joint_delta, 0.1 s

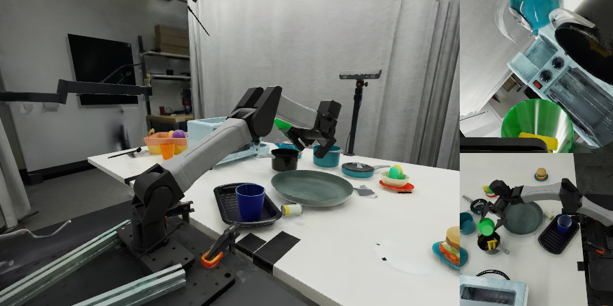R joints -8 156 136 -7 -69 113, 626 82 204, 45 88 -16, -72 25 -65, 67. Camera -155 -383 327, 68 69 -26, 70 -71 -3

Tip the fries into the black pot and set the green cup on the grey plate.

R542498482525527532495
